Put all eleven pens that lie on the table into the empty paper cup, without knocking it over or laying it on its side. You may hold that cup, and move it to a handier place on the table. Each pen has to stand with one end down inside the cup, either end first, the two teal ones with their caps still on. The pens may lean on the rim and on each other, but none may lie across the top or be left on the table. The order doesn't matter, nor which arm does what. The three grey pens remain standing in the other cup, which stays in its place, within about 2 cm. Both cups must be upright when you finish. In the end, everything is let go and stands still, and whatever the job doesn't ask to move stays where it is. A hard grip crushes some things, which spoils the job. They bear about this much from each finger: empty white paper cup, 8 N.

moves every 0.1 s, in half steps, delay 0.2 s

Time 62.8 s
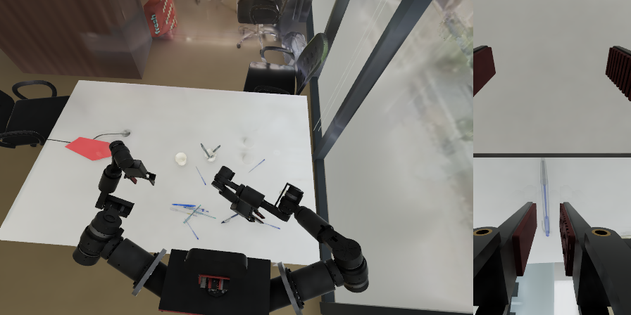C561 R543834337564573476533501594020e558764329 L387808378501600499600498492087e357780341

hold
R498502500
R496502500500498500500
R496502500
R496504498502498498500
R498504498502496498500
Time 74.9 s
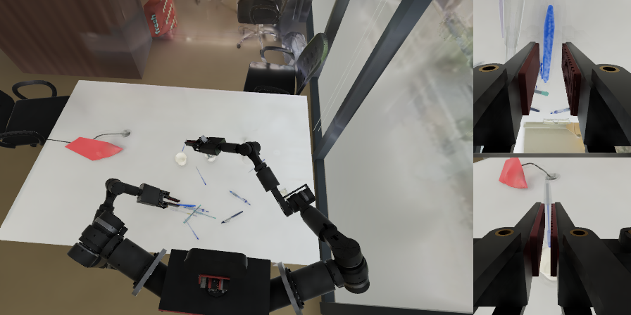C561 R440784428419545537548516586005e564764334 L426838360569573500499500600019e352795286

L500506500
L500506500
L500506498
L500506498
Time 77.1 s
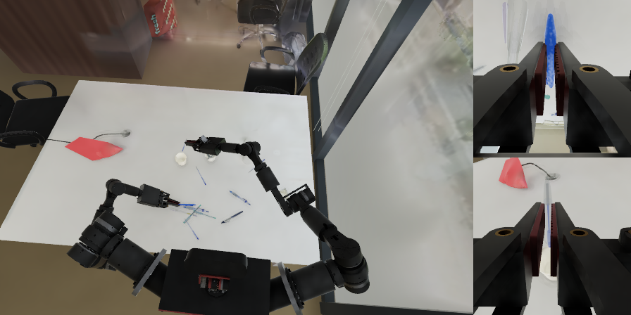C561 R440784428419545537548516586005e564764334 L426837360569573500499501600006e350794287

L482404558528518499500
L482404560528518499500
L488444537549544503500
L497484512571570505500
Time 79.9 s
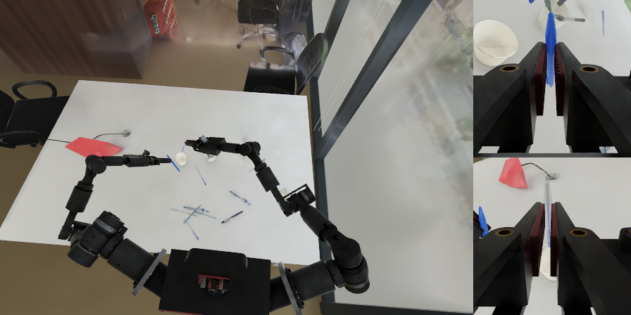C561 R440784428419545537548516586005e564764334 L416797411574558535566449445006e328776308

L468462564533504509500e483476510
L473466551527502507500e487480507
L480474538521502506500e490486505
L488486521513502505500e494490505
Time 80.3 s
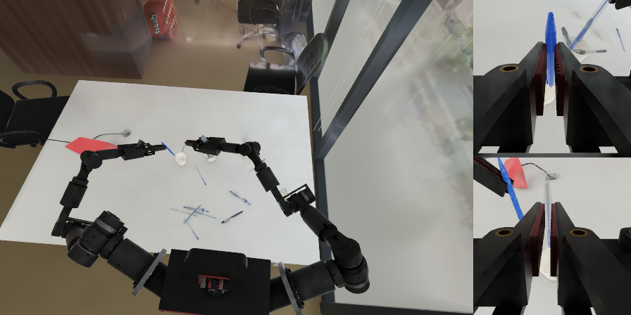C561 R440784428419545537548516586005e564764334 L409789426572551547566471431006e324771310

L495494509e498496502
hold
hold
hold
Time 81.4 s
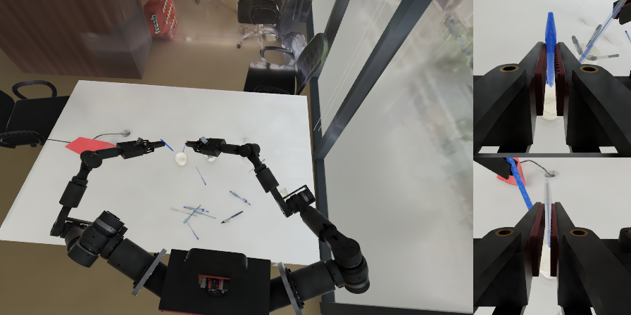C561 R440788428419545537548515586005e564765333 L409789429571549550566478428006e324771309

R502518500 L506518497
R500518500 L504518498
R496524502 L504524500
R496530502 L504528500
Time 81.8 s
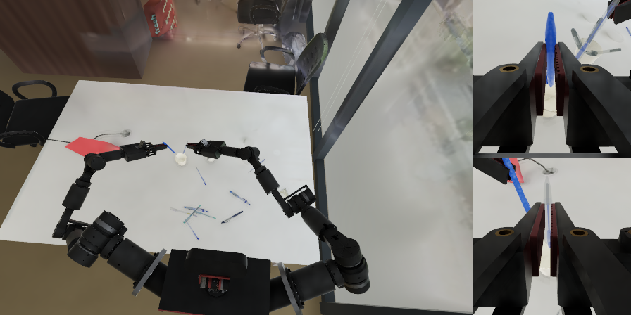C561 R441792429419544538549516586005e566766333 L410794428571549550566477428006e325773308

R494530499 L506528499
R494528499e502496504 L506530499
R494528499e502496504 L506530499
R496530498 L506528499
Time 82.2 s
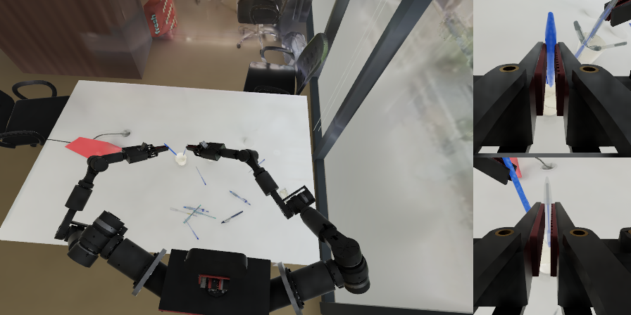C561 R439798429419544538549516586005e565767332 L411799428571549550566477428006e327775307

R496526500 L506526499
R494526499 L506526499
R494528501 L506528499
R494528499 L506530499
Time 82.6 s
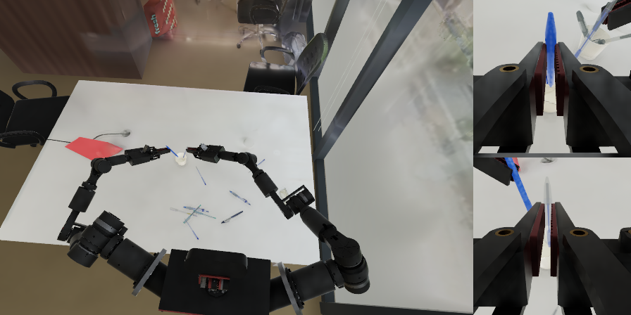C561 R439804428419544538549515586005e564766332 L412805428571549550566477428006e329777306

R494528499e496492502 L504530500
R494526501e494490505 L506528499
R496526500 L506528499
R494528499 L506528499
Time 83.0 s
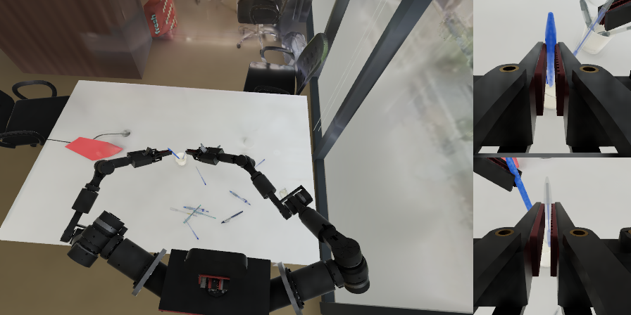C561 R437810428419544538549516586005e562766331 L413811428571549550566477428006e331779305

R494526499 L504528500
R498514500498500500524 L504516500500498500526
R500502500498500500524 L502504500500498500526
R500498500500500500518 L500500498500500500519
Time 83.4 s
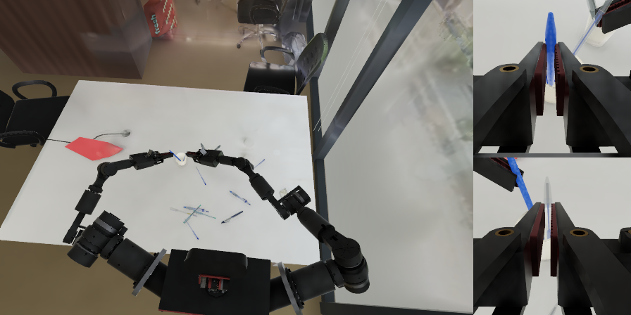C561 R437816428419545538549515586008e560764331 L414816428571549550566478428009e332781304

L500500500
hold
hold
hold
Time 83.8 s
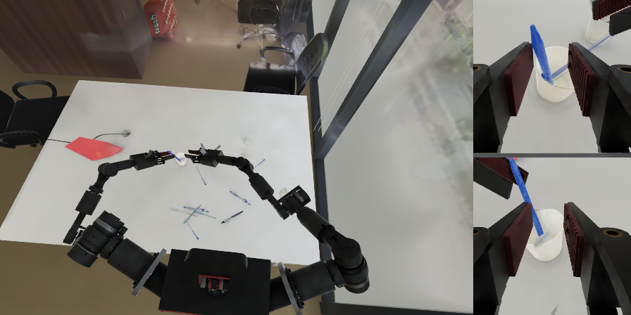C561 R436815429419544538549516586027e560764331 L414817428571549551567478429030e333781303

R508484499 L492484497
R518468496 L483466494
R531444493 L473446489
R543430490 L463430488
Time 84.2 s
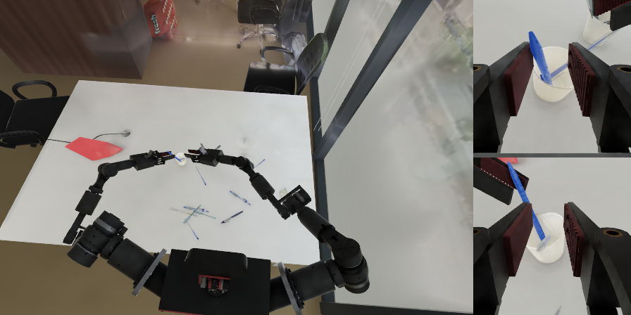C561 R437812428419544538549517585027e562765331 L414815428571550550566477429030e332781303

R556426492505498487521e580492536 L484422486501500512519
R564428495504500479521e573466547 L510420483500500524519
R566426497506498475514 L522420482503504530514
R564424493504498478500 L522416484503504530500
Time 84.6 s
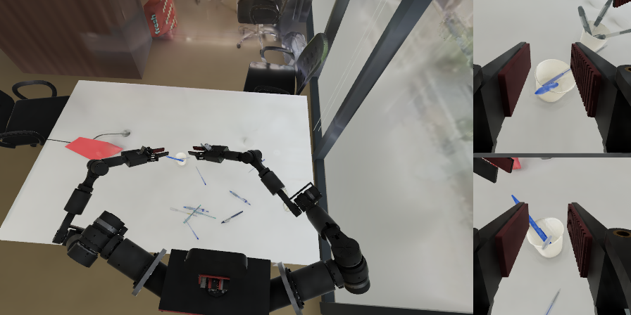C561 R446799426421548537550517585039e576766336 L409801425568553551568479430040e325773304

R564422497502498478500 L520416484503502530500
R562422498502498478500 L520416484505502532500
R542446498503500486500 L513448493504504520500
R520472500503500494500 L502482502505504506500
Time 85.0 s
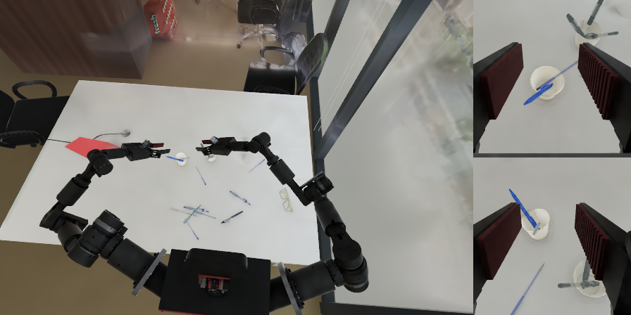C561 R459783424429560537551508586047e584756344 L414785420556566550571493430048e318759316

R512488501502500496500
R510488501500500496500
R510488499
R508488499500500496500
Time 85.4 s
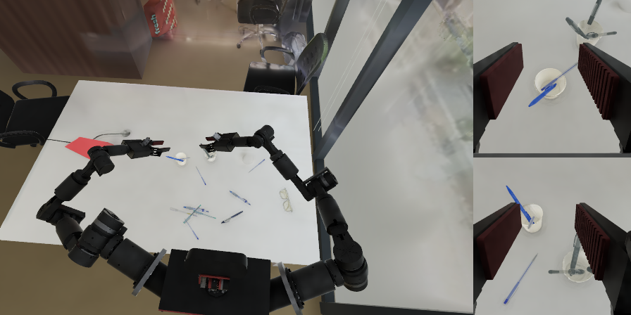C561 R464777424433564537551504586047e586751347 L415780420553569550570499428048e317753321

R508492501
R506490499
R506492499
R506494499502500498500
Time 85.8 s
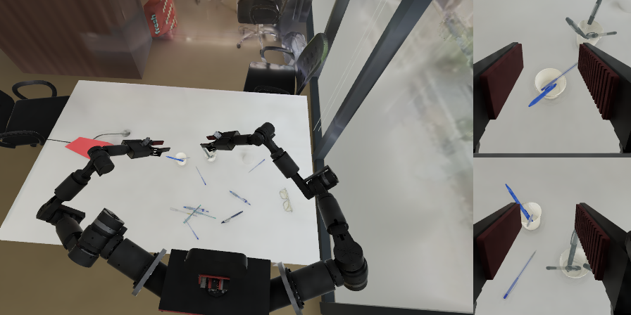C561 R466775424434566537551503586047e586748348 L415780420553569550570499428048e317753321

R506494499
R504494500500500498500
R504496500
R504496500 Le496490500
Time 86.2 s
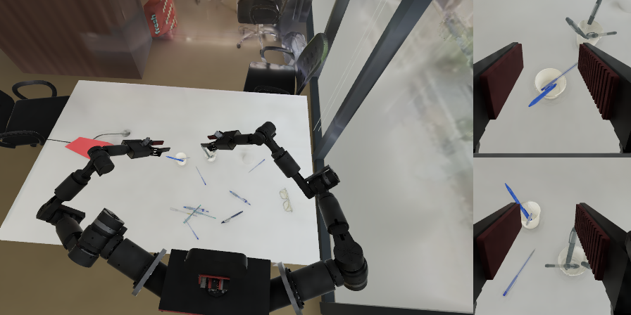C561 R467774424435566537551502586047e587748349 L415780420553569550570499428048e317753321

R504496500500500498500 Le496490500
R504496500
R502496500
R502496500
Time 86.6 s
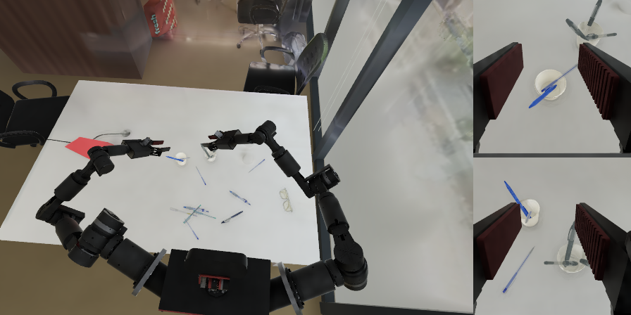C561 R467773423436567537551502586047e587747349 L415780420553568551570499428048e317753321

R504496500
R504496500500500498500
R504496500
R502494500
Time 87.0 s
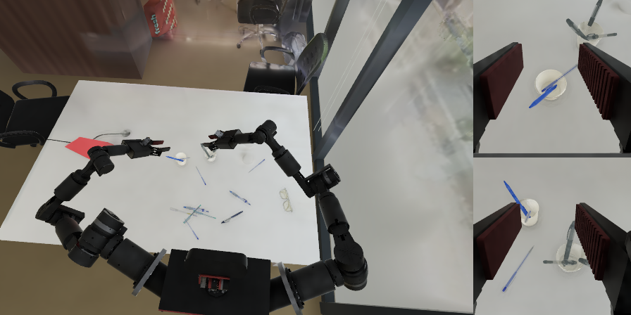C561 R468773423436567537551502586047e587746349 L415780420553568551570499428048e317753321

R504496502
hold
hold
hold
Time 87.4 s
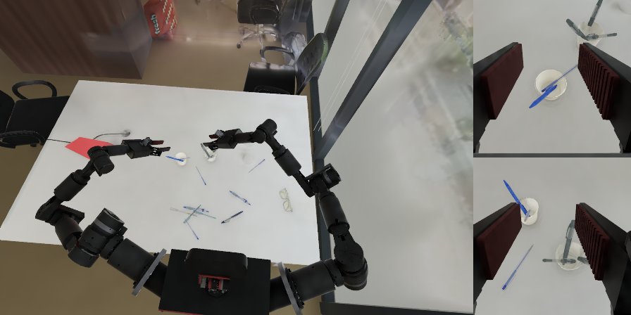C561 R469772424436568537551501586047e588745350 L415780420553568551570499428048e317753321

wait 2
R517496504e510498503
R564484518496502502500e547500505
R624468530494504505500e591502505
R670456531497506506500e627500499
R693448518498504504500e648494489
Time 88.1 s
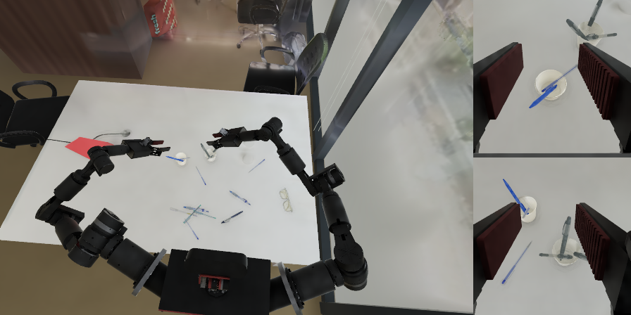C561 R477769425436568536551504586047e594745350 L415780420553568551570499428048e317753321

R693446498502502500500e645484479
R671450481506500495500e632476472
R632462472505498493500e604474473
R580478480503498494500e560480482
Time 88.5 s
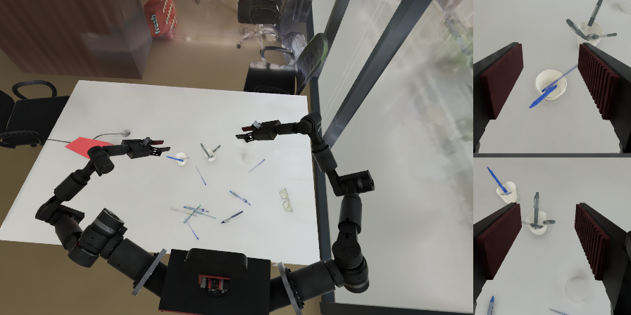C561 R514758426435566537553505585047e621743348 L415780420553568551570499428048e317753321

R531492493e523492492
R508498499
hold
hold
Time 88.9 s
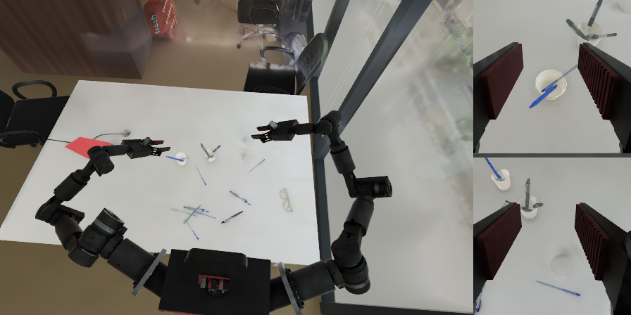C561 R529753424436567538552501585047e633740345 L415780420553568551570499428048e317753321

hold
L523484490487490491500
L544468479476482484500
L554458478476484484500
L554456480476484482500
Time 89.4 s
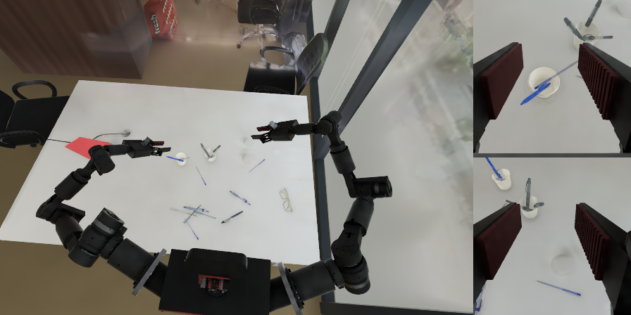C561 R529753423436567538552501586047e633740345 L417779419553569549574490434048e318752324

L554458478476486482500
L554456478476486484500
L554458478474484487500
L554458480474486487500
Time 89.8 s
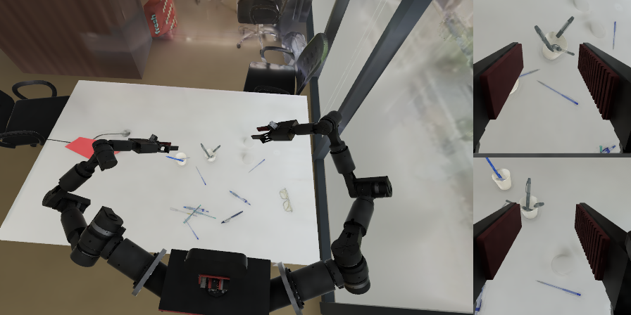C561 R529753423436567538552501586047e633740345 L429770414557571541579468447048e322748335

L531472489487494491500
L510488499
hold
hold
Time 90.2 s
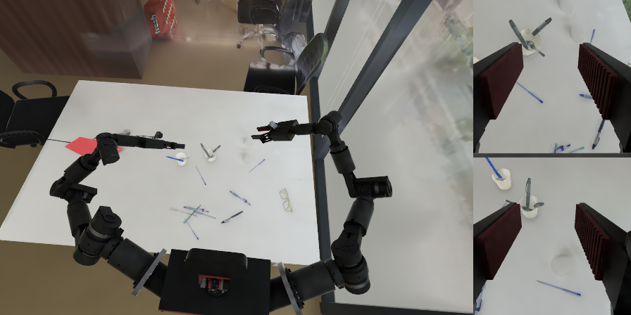C561 R529753423436567538552501586047e633740345 L437764410560572536579455459048e328745343

L504506502496498498500e504504502
L515522511485490491500e517518510
L532544519468482485500e534534521
L552570521454476481500e555548531
L574590519441470478500e574558535
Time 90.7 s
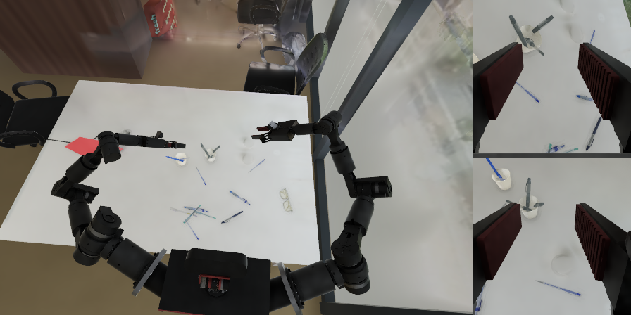C561 R529753423436567538552501586047e633740345 L439767412560572533580449468048e330747345

L595610506431468479500e592564537
L613626488424468484500e608564537
L631634464421468490500e622560534
L641632441421470498500e629552527
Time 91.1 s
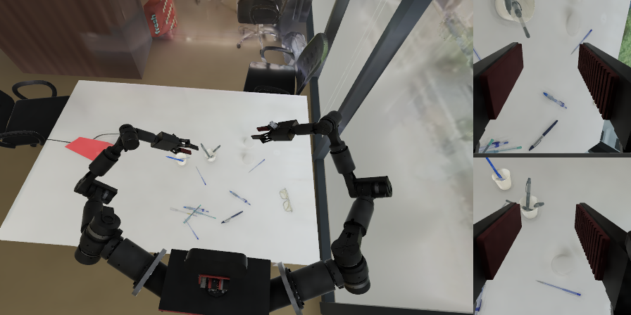C561 R529753423436567538552501586047e633740345 L454788415566574515572433515048e346759352

L643628419422474504500e633542521
L637618404427478510500e632534513
L624604395435480517500e625524503
L606588395448484519500e610516497
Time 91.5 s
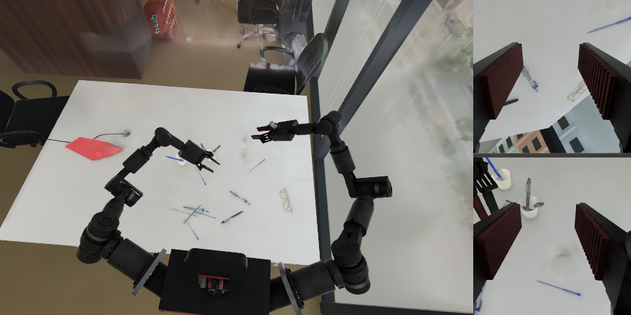C561 R529753423436567538552501586047e633740345 L482816402566574486562458566048e372769357

L583570403458490518500e592510493
L559548426469494515500e570504493
L536528454483496510500e542502494
L516508480e514502497
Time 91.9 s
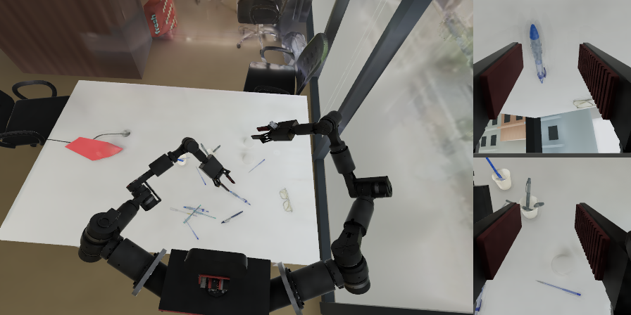C561 R529753423436567538552501586047e633740345 L501833382559573466556494583048e393772357

L504502496
hold
hold
hold
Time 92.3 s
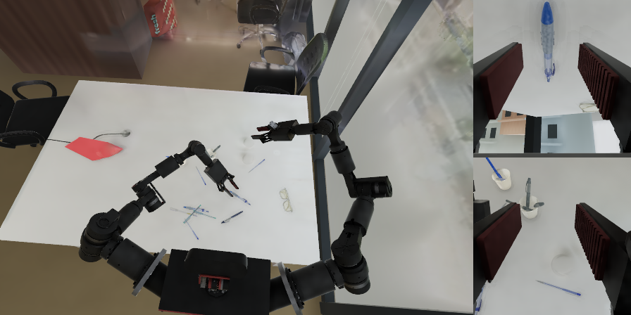C561 R529753423436567538552501586047e633740345 L505836377557573462556500583048e398772356

L498500500500500498479
L496502500500500498479
L496504500500500500485
L498504500
L498504500
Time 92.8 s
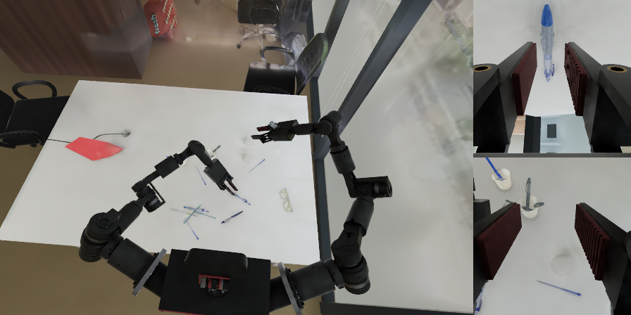C561 R529753423436567538552501586047e633740345 L505836377557573462556500583024e397772356

L496502498
hold
L498504500
L500504500
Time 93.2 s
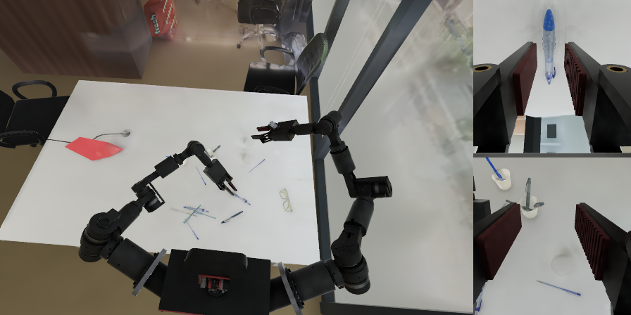C561 R529753423436567538552501586047e633740345 L504837377557573462555500583024e397773356

L500504500
L500504500
L500506500
L500506500
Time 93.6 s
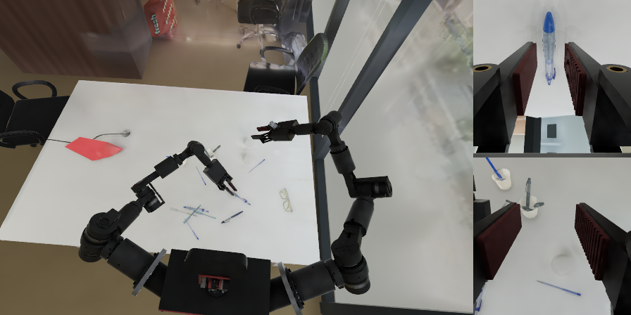C561 R529753423436567538552501586047e633740345 L504837377557573462556500583024e397773356

L500504500
L500504500
L500506500
hold
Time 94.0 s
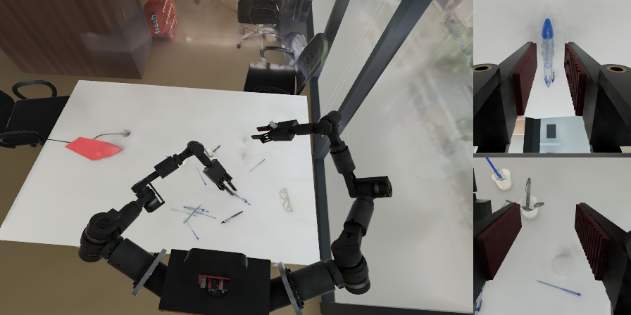C561 R529753423436567538552501586047e633740345 L504838378557573462555500583024e397773356

L500502500
L500504500
L500506500
L500504500
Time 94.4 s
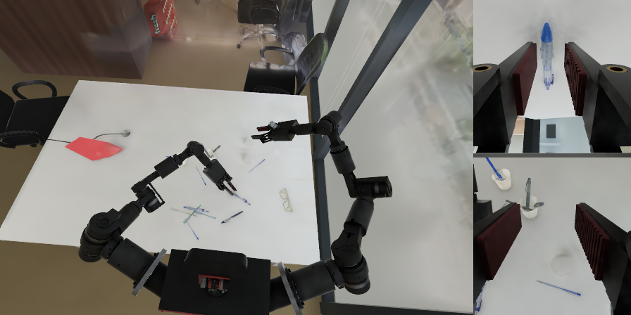C561 R529753423436567538552501586047e633740345 L504839378557573462555500583024e397773355

L500504500
L500504500
L500504500
L500506500
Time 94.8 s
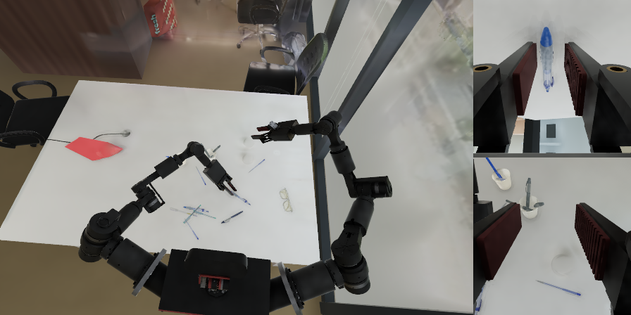C561 R529753423436567538552501586047e633740345 L504840378557573462555500583024e397773355

L500506500
L500500500
hold
hold
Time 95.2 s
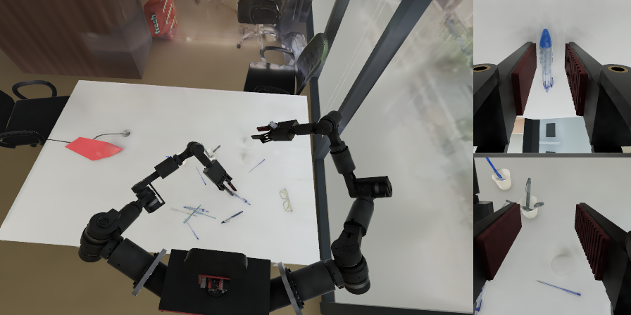C561 R529753423436567538552501586047e633740345 L504840378558572462555500584025e397773355

hold
L500502500500500500482
L500502500500500500482
L500500500500500500489
L496506502
hold
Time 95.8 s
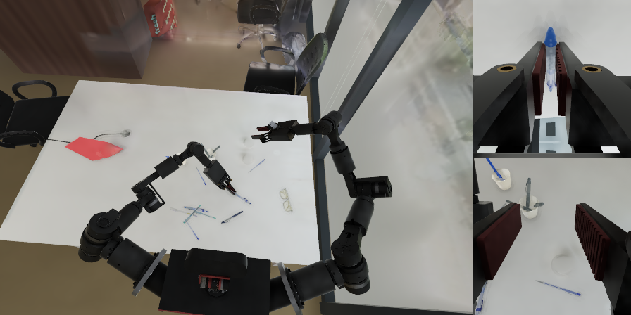C561 R529753423436567538552501586047e633740345 L504840378558572462555500584008e397773355

hold
L498474500
L498448500
L498418502511508507500
L498396502522516514500
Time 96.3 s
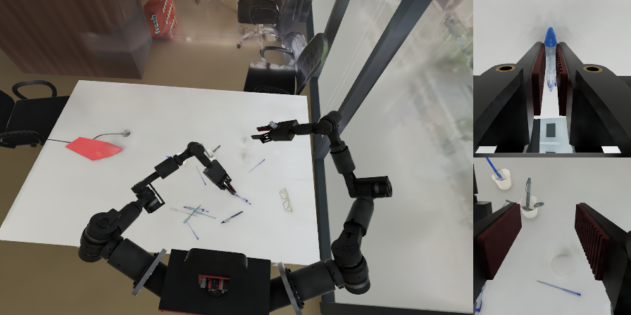C561 R529753423436567538552501586047e633740345 L504838377557573462555501583009e397772356

L498386504530520517500
L500386504530520519500
L501384506530520519500
L500384504530518519500
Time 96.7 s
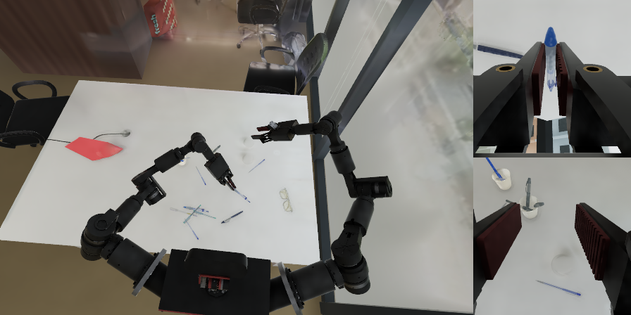C561 R529753423436567538552501586047e633740345 L503817377545583467564496577009e400762362

L502432502517510510500
L504478502504504504500
hold
hold
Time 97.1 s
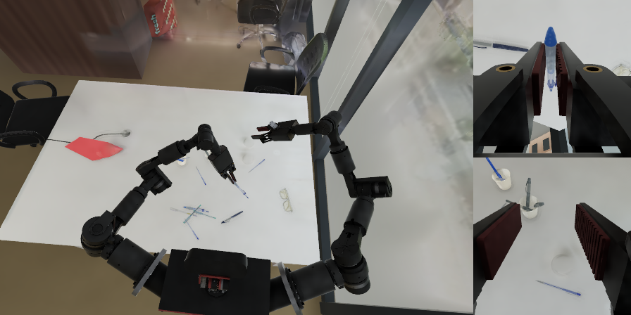C561 R529753423436567538552501586047e633740345 L503799378533592478571491569009e408749368

hold
hold
L486498520510502501500e488494505
L445492570533508509500e463474516
L389480630559516522500e436448527
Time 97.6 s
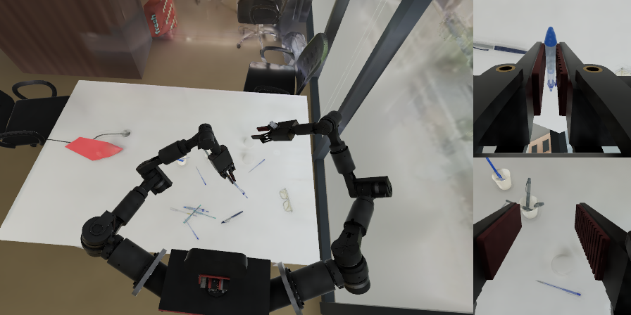C561 R529753423436567538552501586047e633740345 L502800379532592478572491569009e407747368

L337462674576522534500e409424531
L304440683581526546500e390412525
L282426667578528554500e383408514
L281420635566526560500e381414500
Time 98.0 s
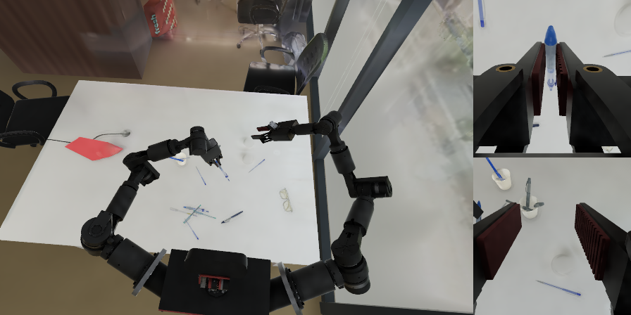C561 R529753423436567538552501586047e633740345 L477794406514597518584479550009e394737373

L301430597550520557500e396426490
L343446560535514545500e416444484
L403466530519508526500e446468487
L461486510505502512500e479488494
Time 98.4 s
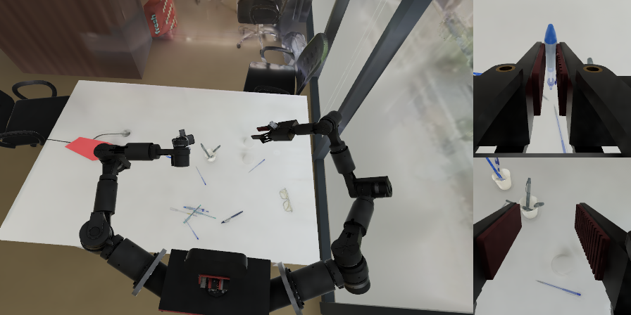C561 R529753423436567538552501586047e633740345 L436780431485580558596499527009e373721373

L490496501
L500500500
hold
hold
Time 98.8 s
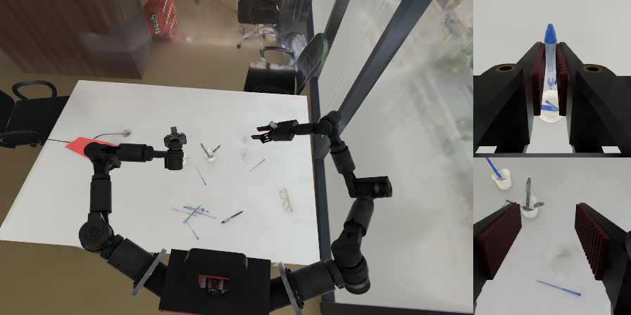C561 R529753423436567538552501586047e633740345 L426776434479575563597506525009e367718372

L500512500
L502524502500500498500
L502528502
L500530502498500498500
L502530502
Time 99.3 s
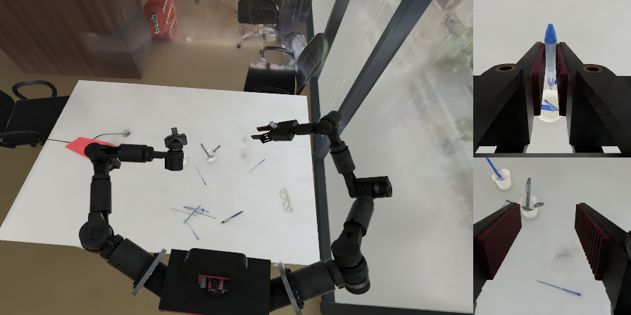C561 R529753423436567538552501586047e633740345 L427779434480575563597506525009e367719372

L502526502496500500500
L500526500
L500528500
L498530500e498526498
